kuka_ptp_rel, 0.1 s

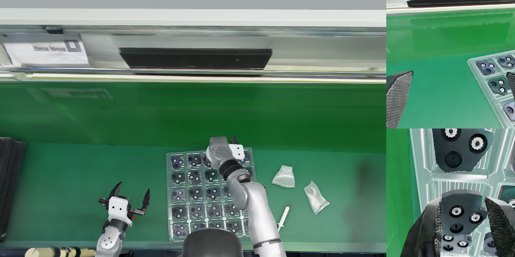R joints -102 -5 132 61 -112 -20 -57, 358 -19 27, 7 4 -100, -99 -12 -7, 34. L joints 38 44 36 -49 -59 27 -7, 231 221 149, 92 -22 -31, -22 -97 3, 82. Camera 56 31 1057, 37 2 -93, 2 -100 -1

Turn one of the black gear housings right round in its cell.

R: PTP_REL {A1 0.01, A2 0.07, A3 0.03, A4 0.08, A5 0.01, A6 0.12, A7 0.14}
R: GRIP(26.6)
